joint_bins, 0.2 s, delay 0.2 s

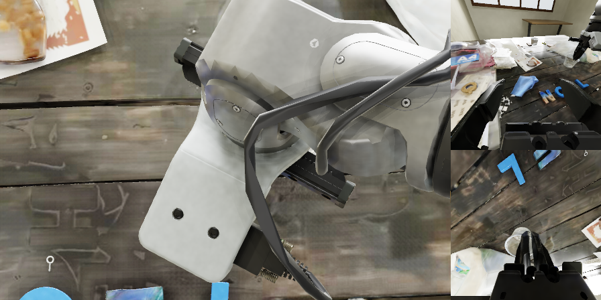R joints -95 -31 89 11 9 2 75, 280 -13 75, 0 -2 -100, 50 87 -1, 4. L joints 28 23 69 -35 -34 42 -72, 164 277 146, 89 -38 -25, -37 -92 8, 82. Camera 135 6 704, 23 0 -97, -1 -100 -1

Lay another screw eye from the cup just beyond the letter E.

134 154 135 136 123 137 118 0 128 128 128 128 128 128 128 255
